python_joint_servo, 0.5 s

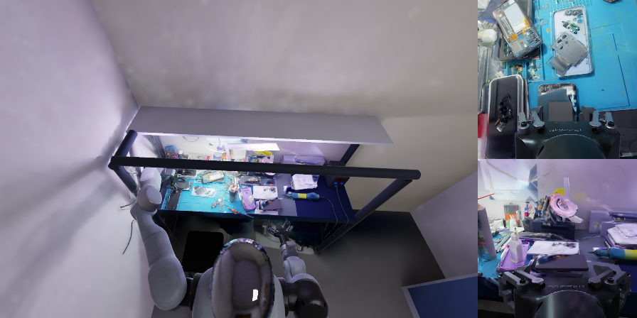R joints -106 73 31 127 12 -14 -1, 416 -219 109, 95 14 -29, 15 -99 0, 102. L joints -19 -53 115 -25 -61 -33 60, 657 419 41, 19 -36 -91, -97 9 -23, 67. Camera -64 15 1239, 64 1 -77, 4 -100 2
right.servo_j([-1.848, 1.278, 0.541, 2.221, 0.217, -0.251, -0.015])
right.gripper.move(0.102)
left.servo_j([-0.334, -0.933, 2.013, -0.440, -1.065, -0.574, 1.045])
left.gripper.move(0.067)

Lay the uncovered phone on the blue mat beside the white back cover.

left.servo_j([-0.291, -0.951, 2.002, -0.397, -1.077, -0.587, 1.041])
left.gripper.move(0.066)
